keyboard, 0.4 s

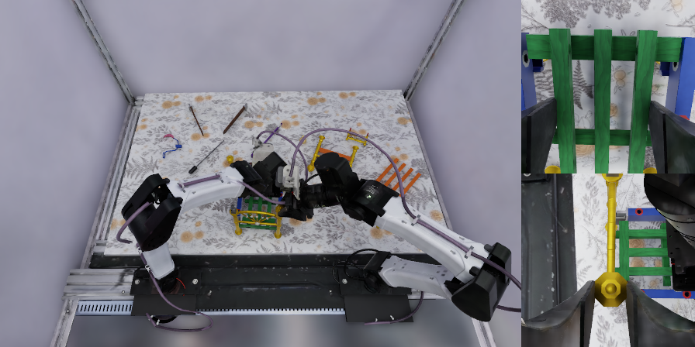R 41 736 326, -86 50 8, 9 0 100, 25. L -13 872 458, 6 81 58, 100 -2 -9, 72. Camera 949, -2 86 51, 100 2 0

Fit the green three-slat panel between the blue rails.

R> x25 L> s1 i3 x41
